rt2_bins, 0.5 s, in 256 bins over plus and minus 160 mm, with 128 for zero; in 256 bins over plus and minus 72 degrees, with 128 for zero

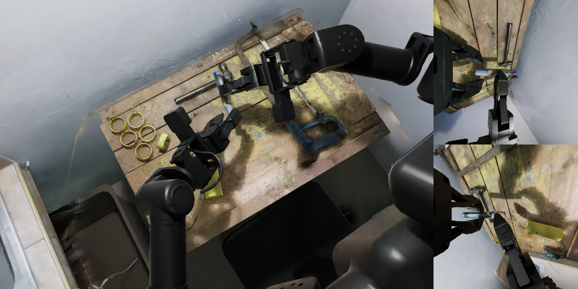R 498 28 132, 39 46 -79, 10 84 54, 19. L 441 49 118, 43 -72 -54, -33 -68 65, 43. Camera 189 254 966, 22 -14 -96, -55 -84 0

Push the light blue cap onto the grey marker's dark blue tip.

0 126 128 124 125 130 128 255 112 167 153 128 128 128 135
